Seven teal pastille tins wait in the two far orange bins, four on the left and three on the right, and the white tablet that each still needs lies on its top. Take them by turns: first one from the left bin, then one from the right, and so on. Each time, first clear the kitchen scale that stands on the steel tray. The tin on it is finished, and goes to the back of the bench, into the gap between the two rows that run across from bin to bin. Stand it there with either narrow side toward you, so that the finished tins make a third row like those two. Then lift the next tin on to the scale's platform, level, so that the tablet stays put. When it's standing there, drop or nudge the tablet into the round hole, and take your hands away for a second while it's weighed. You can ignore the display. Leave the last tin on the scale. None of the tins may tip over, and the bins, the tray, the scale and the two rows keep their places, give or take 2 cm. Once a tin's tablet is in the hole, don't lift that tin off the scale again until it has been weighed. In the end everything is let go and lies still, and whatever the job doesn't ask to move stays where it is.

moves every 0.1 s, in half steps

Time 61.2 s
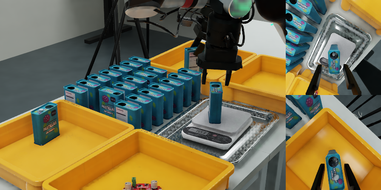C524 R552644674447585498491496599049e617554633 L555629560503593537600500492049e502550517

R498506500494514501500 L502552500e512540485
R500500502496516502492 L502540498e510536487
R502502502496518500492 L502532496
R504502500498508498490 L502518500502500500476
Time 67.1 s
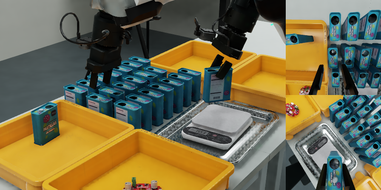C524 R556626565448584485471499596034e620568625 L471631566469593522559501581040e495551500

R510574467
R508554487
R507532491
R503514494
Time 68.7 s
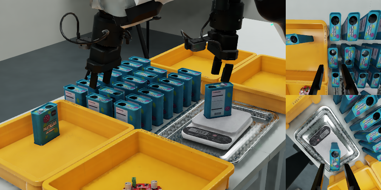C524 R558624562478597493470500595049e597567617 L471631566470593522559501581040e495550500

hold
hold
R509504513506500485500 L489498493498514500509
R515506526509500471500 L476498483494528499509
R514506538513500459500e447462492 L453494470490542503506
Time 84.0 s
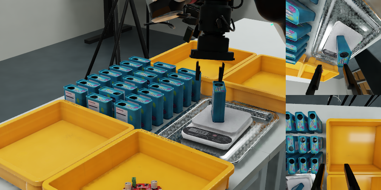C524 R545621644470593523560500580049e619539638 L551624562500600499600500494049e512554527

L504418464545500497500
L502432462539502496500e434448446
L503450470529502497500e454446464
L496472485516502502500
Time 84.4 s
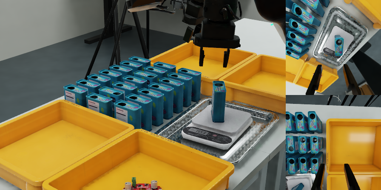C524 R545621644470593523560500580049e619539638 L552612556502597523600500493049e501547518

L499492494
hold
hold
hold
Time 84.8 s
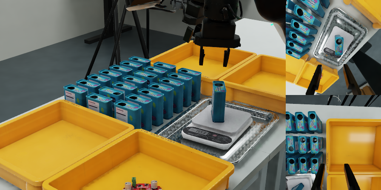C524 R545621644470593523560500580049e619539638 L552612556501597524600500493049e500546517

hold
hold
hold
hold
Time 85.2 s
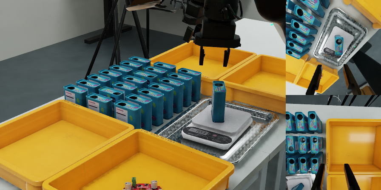C524 R545621644470593523560500580049e619539638 L552612556501597524600500493049e500546517

hold
hold
hold
hold
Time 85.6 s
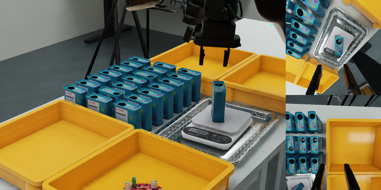C524 R545621644470593523560500580049e619539638 L552612556501597524600500493049e500546517

hold
hold
hold
hold
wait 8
done
